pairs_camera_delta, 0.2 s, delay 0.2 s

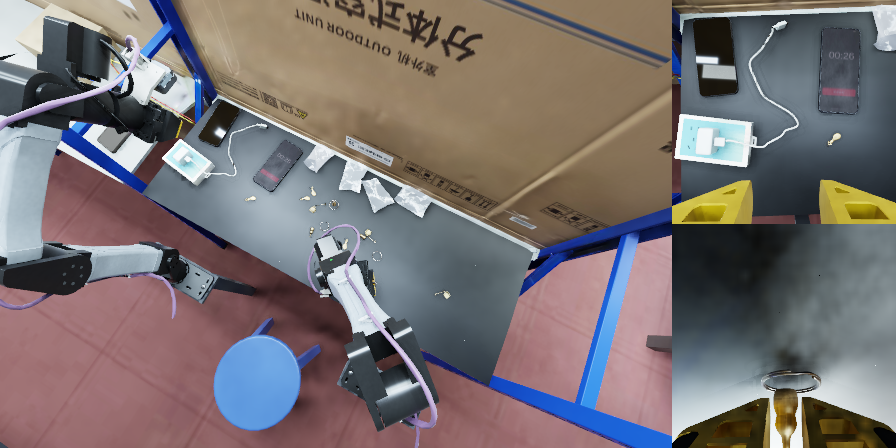R 93 164 813, 50 23 84, -5 -95 30, 10. L -335 -205 604, 24 -16 96, 86 48 -13, 26. Camera 847, 1 -28 -96

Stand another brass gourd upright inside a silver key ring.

R: position x=-1 y=-3 z=+2 rotation rx=+0.7 ry=-0.1 rz=+0.0 grip=-3 | L: position x=+0 y=+0 z=+0 grip=+1
